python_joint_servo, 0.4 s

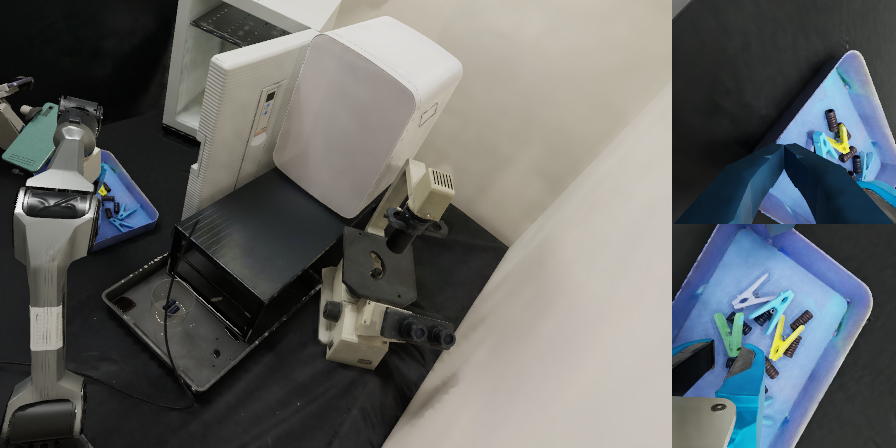R joints 53 124 -110 5 59 73, 334 140 41, 15 26 -95, 91 34 24, 28. L joints 29 87 -48 -43 55 146, 329 276 47, 46 -37 -81, 53 -61 59, 0. Camera -109 -565 900, 71 23 -67, 57 -75 35
right.servo_j([0.927, 2.165, -1.924, 0.089, 1.032, 1.277])
right.gripper.move(0.028)
left.servo_j([0.510, 1.518, -0.838, -0.751, 0.954, 2.545])
left.gripper.move(0.000)

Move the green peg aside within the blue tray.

right.servo_j([0.923, 2.181, -1.861, 0.097, 0.943, 1.271])
left.servo_j([0.503, 1.514, -0.832, -0.734, 0.941, 2.533])
